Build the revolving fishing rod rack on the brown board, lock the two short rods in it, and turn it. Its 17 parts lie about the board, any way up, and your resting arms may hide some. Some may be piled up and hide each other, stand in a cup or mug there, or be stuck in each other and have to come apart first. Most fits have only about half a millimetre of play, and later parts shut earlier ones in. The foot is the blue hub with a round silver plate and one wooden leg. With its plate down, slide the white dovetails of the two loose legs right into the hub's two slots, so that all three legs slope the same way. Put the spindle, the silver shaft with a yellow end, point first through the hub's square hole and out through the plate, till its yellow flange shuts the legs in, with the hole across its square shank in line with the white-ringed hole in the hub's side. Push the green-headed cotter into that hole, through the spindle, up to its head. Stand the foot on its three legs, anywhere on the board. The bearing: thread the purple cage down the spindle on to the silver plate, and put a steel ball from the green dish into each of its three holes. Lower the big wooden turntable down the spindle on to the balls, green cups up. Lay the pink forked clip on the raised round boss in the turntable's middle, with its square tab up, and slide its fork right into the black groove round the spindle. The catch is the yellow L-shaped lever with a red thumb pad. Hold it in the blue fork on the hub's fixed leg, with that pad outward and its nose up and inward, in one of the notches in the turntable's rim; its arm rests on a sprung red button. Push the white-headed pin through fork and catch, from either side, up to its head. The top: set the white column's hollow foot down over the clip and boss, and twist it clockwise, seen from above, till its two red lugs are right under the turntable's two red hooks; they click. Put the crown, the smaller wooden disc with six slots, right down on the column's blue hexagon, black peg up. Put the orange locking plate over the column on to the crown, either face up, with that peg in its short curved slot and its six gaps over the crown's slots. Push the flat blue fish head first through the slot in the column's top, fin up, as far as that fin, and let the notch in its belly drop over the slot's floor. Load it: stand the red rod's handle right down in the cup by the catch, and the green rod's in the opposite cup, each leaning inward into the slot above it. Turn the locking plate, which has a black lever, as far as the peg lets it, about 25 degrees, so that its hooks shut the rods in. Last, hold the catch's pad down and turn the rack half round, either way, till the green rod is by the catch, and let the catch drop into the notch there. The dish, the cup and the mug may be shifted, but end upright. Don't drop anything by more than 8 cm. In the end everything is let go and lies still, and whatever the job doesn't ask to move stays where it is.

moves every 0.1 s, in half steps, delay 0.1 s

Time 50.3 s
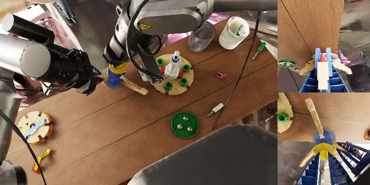C569 R487651330471596505426481436018e572569313 L475661324544587524459495591010e431618246

R500500496
R497504497
R497502497
R497502497
R497500497
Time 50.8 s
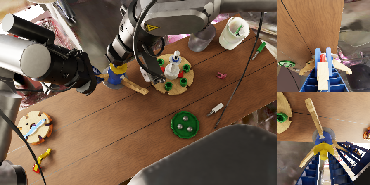C569 R488651330469595504426479436018e574569313 L475661324544587524459495591010e431618246

R498500495
R498500495
R497500497
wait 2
R500498496
R502498496500502500490
R499500497
R499504497
R497508497
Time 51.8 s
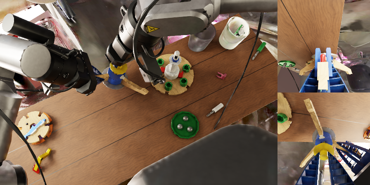C569 R488651330469595505426479437018e574569313 L475661324544587524459495591010e431618246

R497510497
R497512497
R497510497 L502496501
R499510497 L504494502
R499512497 L504494502
